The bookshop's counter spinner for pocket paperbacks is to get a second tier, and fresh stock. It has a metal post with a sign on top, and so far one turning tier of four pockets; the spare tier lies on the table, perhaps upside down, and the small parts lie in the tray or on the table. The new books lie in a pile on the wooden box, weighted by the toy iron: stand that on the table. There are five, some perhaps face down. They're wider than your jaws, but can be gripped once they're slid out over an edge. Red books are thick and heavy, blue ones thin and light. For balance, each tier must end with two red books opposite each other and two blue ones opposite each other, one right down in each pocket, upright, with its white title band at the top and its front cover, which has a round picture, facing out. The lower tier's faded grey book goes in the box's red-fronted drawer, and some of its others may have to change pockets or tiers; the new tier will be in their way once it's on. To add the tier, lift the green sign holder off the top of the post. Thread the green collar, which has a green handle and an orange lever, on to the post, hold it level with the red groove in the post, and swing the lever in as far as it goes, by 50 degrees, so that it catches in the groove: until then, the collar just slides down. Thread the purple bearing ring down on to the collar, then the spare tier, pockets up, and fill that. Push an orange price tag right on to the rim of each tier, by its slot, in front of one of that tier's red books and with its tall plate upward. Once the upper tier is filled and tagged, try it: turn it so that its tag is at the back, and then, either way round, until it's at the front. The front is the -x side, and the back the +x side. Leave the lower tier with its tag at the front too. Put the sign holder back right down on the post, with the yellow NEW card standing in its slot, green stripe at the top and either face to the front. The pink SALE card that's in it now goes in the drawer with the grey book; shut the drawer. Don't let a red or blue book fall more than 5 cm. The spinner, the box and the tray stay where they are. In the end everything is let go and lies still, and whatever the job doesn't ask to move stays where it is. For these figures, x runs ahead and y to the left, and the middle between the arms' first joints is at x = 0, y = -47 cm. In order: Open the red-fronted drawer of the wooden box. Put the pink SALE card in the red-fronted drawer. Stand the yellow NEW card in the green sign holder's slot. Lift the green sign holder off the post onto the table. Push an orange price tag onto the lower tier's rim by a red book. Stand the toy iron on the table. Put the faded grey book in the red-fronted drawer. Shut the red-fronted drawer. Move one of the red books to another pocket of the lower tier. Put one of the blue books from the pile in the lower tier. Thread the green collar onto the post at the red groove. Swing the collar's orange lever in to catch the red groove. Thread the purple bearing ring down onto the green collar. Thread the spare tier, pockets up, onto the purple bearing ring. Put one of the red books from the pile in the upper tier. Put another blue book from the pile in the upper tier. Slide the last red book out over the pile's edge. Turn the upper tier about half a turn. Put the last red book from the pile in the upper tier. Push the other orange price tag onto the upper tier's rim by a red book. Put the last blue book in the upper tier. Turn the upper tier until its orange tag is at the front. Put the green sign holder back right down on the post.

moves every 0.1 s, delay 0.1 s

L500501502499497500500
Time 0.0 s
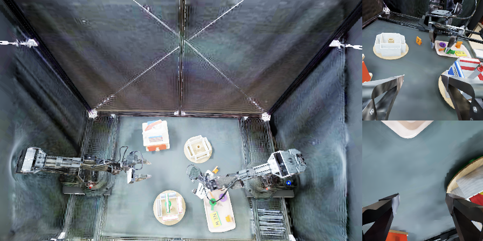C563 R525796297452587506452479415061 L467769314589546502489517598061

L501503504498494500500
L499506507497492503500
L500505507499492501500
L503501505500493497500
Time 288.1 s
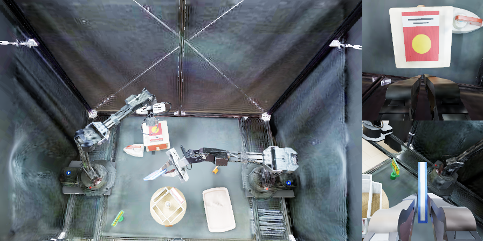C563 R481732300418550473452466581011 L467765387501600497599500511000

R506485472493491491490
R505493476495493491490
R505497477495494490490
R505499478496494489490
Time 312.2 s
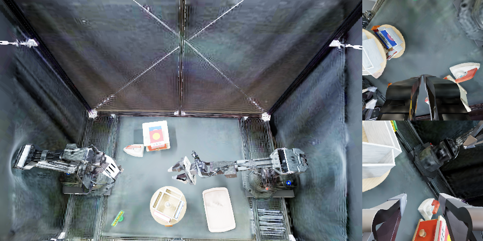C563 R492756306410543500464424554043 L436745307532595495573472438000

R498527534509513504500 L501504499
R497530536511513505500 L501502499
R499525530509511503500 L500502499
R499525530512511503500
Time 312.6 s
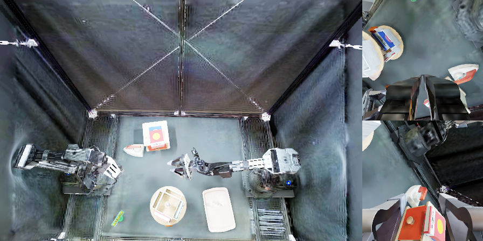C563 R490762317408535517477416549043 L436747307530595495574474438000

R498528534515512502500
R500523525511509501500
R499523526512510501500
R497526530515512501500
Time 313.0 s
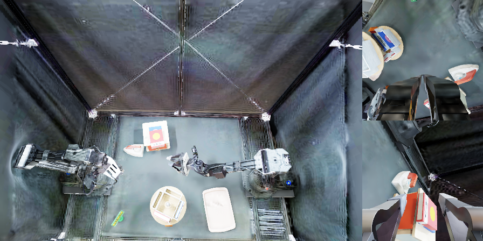C563 R488768325409528532486409539043 L436747307530595495574474438000

R495526534517514501500
R493521533518514502500
R496513523512510502500
R496511521511509502500
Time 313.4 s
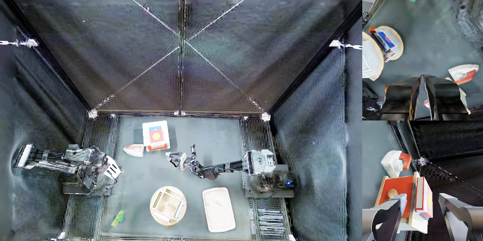C563 R486776334414520547491404525043 L436747307530595495574474438000

R495509520511509501500
R495509521512510501500
R497507515508507501500
R497505513507506501500
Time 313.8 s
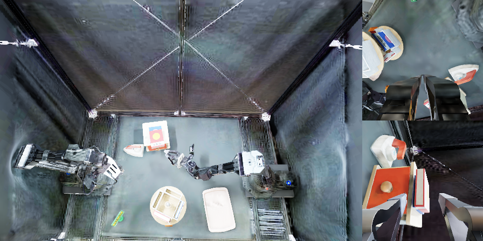C563 R483779340419511558496401513043 L436747307529595495574474438000

R497505512507506501500
R498504512507506501500
R498504511506505501500
R498504510506505500500
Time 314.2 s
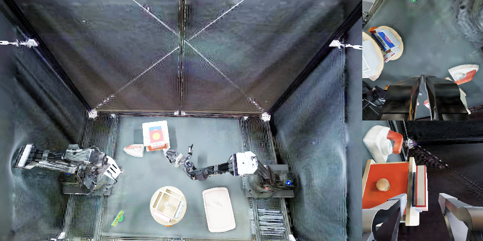C563 R481781343423505563499400507043 L436747307529595495574474438000

R498503511506505500500
R499503510506505500500
R501502509504504500500
R502501506503502500500
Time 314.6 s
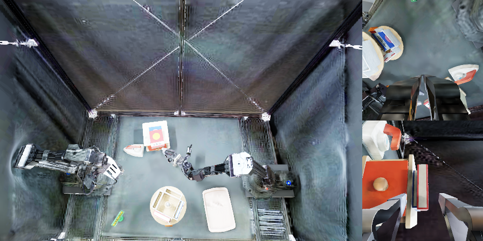C563 R480782345425501567500400502043 L436747307530595495574474438000

R503500505
R503500505
R503500504
R503500505
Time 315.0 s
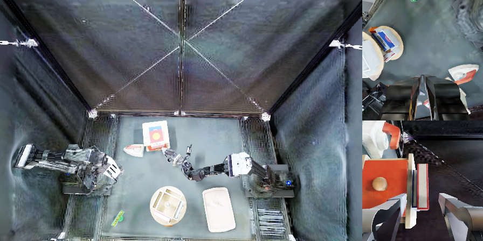C563 R480782345426500567500400500043 L436747307530595495574474438000

R502500503
R502501502
R502501501
R501501500
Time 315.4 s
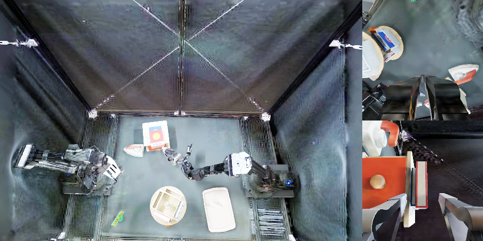C563 R480782346426499568501400499043 L436747307530595495574474438000

R501502500
R501502500
R496502505
R492502509
R491501508
R490497507
R490497506
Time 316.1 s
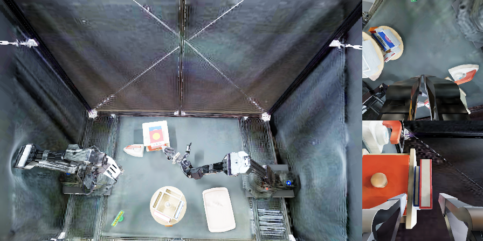C563 R479783349427500568499400499043 L436747307530595495574474438000

R490497506
R490497506
R490496505
R490496505
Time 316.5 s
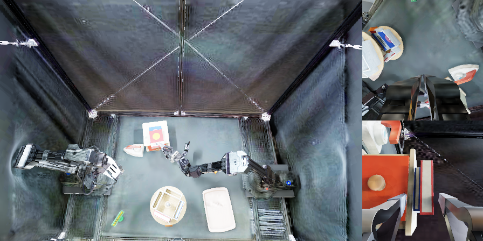C563 R477783351427500568499400499043 L436747307530595495574474438000

R491496505
R493496503
R495496501
R496496500
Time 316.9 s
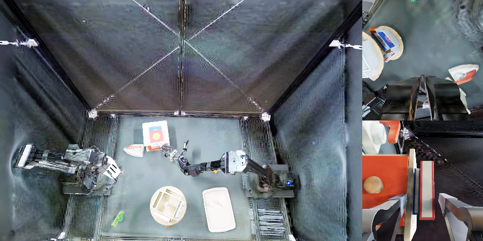C563 R475783353427500568499400499043 L436747307530595495574474438000

R496496500
R496496500
R497497500
R498498500
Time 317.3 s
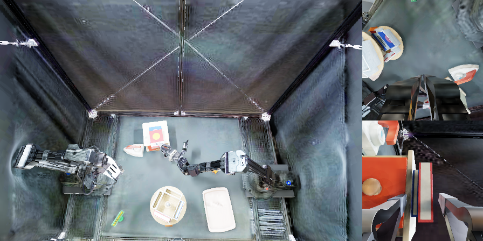C563 R475783353426500568499400499043 L436747307530595495574474438000

hold
hold
R500500500499501499460
R500500500499501499460
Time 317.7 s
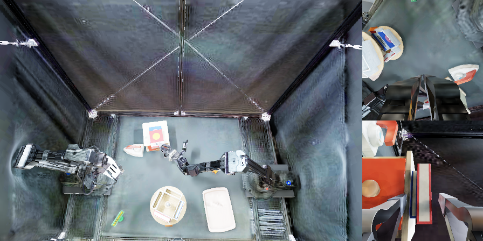C563 R474782353426500568500400499036 L436747307530595495574474438000

R500499499500500500471
R501499500500500501482
R501501499500500500482
R501500499500500500482
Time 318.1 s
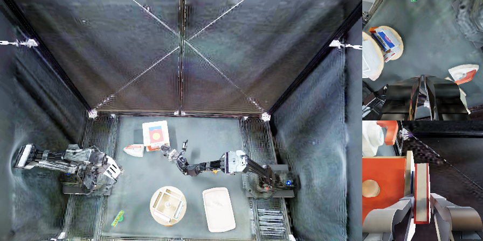C563 R474782353427500568499400500018 L436747307530595495574474438000

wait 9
R501495496 L505504514500497502500
R502489494 L510508527499493503500
R502482489499501501490 L514510538499489504500
R502478484498501501490 L514509540499488504500
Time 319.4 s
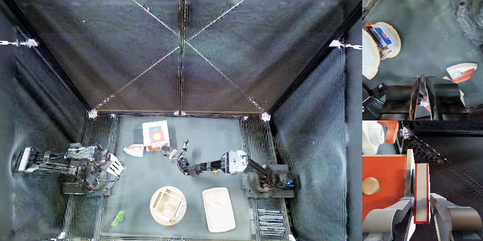C563 R475782353427501569499400500018 L438748310528596495576475439000

R501475480497500501490 L515507539499490504500
R502476479493502501490 L515504539498490503500
R503475480489504501490 L516502540499490502500
R503475479487504502490 L516501541499490502500
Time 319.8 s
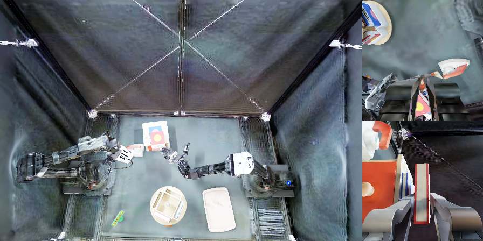C563 R476776347429505571499400506018 L443753325522598497585480452000

R502473478486504502490 L516500540499490502500
R502470479486505503490 L516500541499489502500
R501470479486505503490 L516499540500490502500
R501470478486505503490 L515499541500490502500
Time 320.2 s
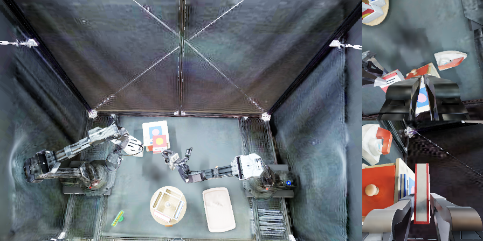C563 R479770340435517574499403522018 L448755339517598497592483464000

R501470479486505503490 L515500541500490502500
R501469478486504504490 L514500541500490502500
R502471478486504504490 L514501541501490502500
R502470478485505504490 L514501542501490502500
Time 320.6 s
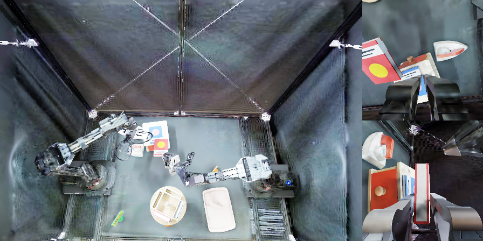C563 R481765335439528574502407536018 L453757351513599497596487474000

R501470478486505503490 L514501541501490502500
R502470478486504503490 L513503541500489502500
R502470478485504503490 L513504540500489502500
R502470478485504504490 L512504540501490502500
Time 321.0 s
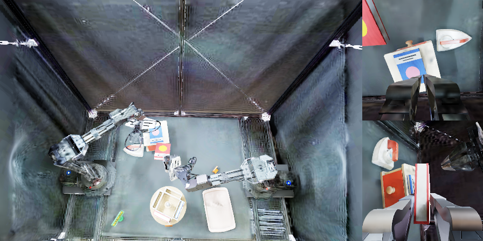C563 R483757327445541572506415553018 L459762366508600497599492488000

R502470477486504504490 L512506539501490502500
R503470477486505503490 L511509537501490502500
R503471477486504503490 L511510537501490502500
R503471476485504504490 L509515532501489502500
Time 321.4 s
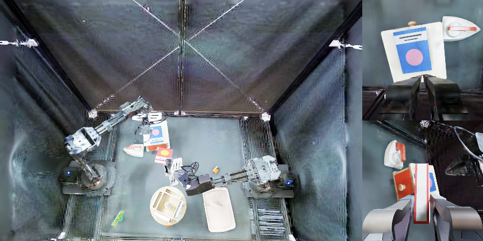C563 R485751320449553568511426566018 L464768378503600496600497500000

R503470476485504504490 L507520527501489502500
R503471477486504503490 L506522523501490502500
R504468473484505503490 L503509517502494500500
R506466470481506503490 L502496510502498498500
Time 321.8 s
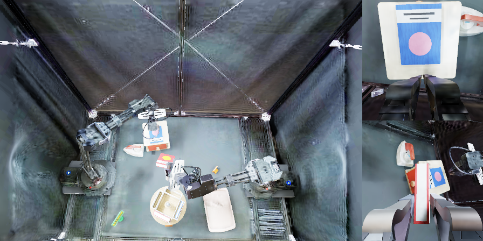C563 R487744313453564561518439577018 L467779386499600494599502513000

R507467466479507503490 L501488506503499498500
R507470464479507503490 L500487505503499498500
R506474463479507503490 L500487505503500498500
R506476463479506503490 L501487505502500498500
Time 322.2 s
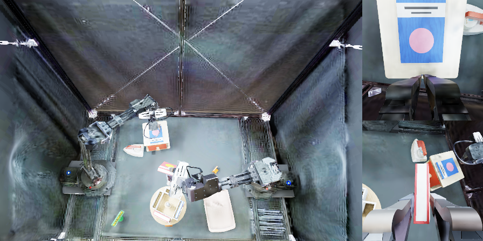C563 R491733303457576549527459587018 L467780387498600495599502514000

R503484474486504502490 L500488504502500498500
R503489475488503502490 L499491502
R503492475487504502490 L499493501
R503492474487504502490 L500495500
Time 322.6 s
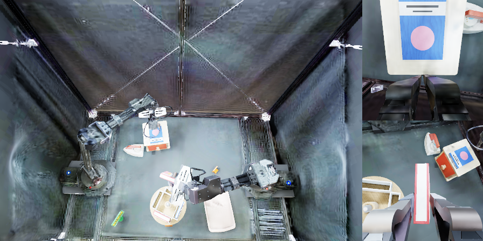C563 R494728295459583539533474591018 L467778388499600496599501515000

R501494480491502501490 L500497500
R499501485492502502490
R498506488492502502490
R499507490492502502490
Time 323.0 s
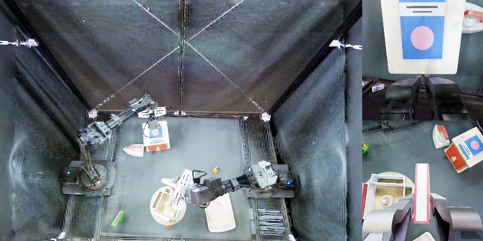C563 R495728288461587530538486591018 L467777388500600496599501514000

R500504492493501502490
R501501493494501503490
R500501493494502503490
R500502493494502502490
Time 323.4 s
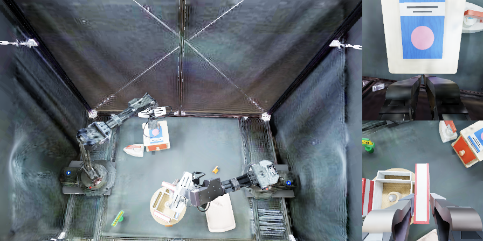C563 R496731286462589525539491592018 L467777388500600497599500514000

R500500496495501502490
R499498498496501502490
R499495500497501503490
R499495500498501502490
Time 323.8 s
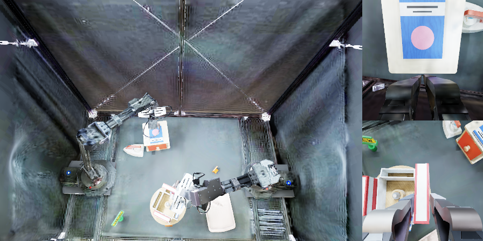C563 R496733284462590522541495591018 L467777388500600497599500514000

R499494501
R498494501
R498494501
R498495500
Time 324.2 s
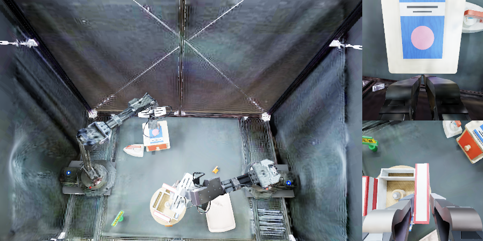C563 R496733284462590521541496591018 L467777388500600497599500514000

R499496500
R499497500
R500498499
hold
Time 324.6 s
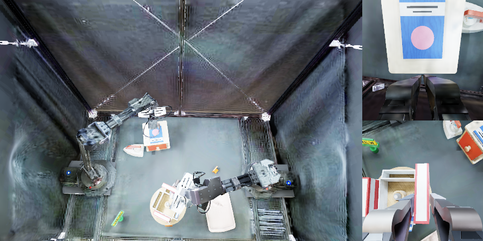C563 R496732284461590521541497591018 L467777388500600497599500514000

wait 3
R500501502498500501490
R501502502496500502490
R501507504496500501490
R501512503
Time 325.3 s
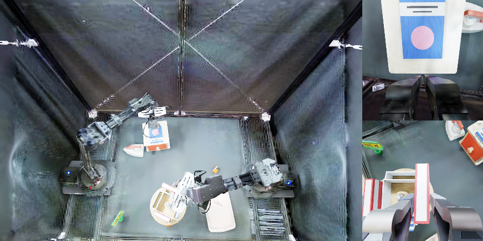C563 R496731284458589518541502591018 L467777388500600497599500514000

R501514501
R502514499
R502513499
R501511499
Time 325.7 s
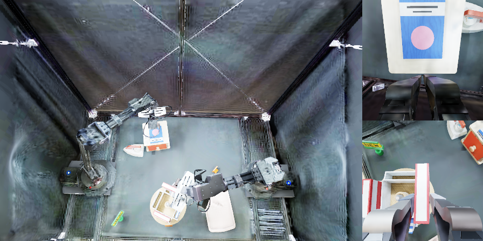C563 R496733285457589516541503591018 L467777388500600497599500514000

R501511499
R502509499
R501509500500500499490
R500508500
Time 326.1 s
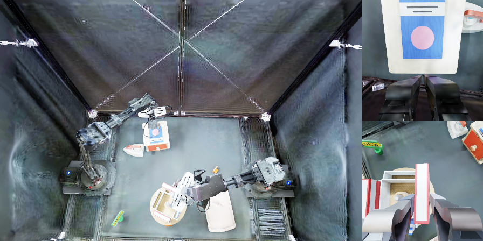C563 R495735285457589516541503591018 L467777388500600497599500514000

R500507499501499500490
R500506499
R501507499501500500490
R502506499501500501490
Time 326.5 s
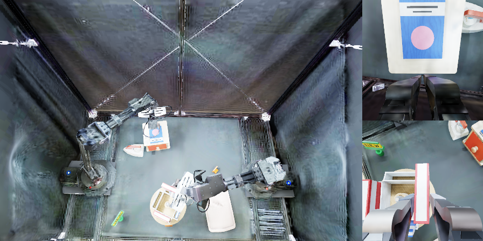C563 R495735285456588516541504591018 L467777388500600497599500514000

R503508498502500502490
R505507497503499503490
R507508494504499504490
R508508493504499505490
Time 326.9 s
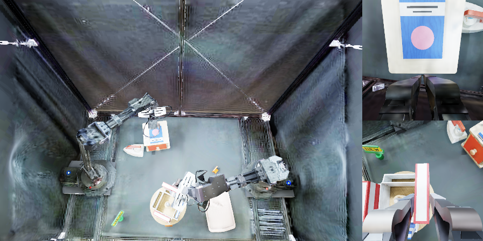C563 R495735285452586518542504591018 L467777388500600497599500514000

R507509494504499505490
R506508495504498504490
R503508495503498502490
R500507494
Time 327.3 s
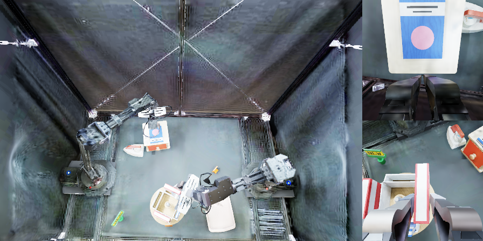C563 R497736284445581520541505591018 L467777388500600497599500514000

R500507496
R500508496
R500508496
R500508497
R500508496
R500508496
R500508498
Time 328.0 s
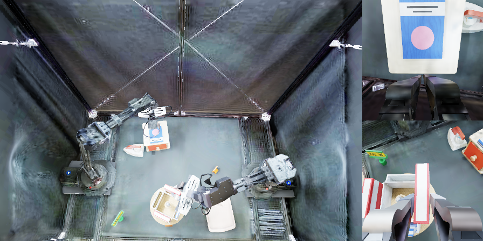C563 R497735283444580520540505591018 L467777388500600497599500514000

R500508499
R500506500
R500503499
R500502499
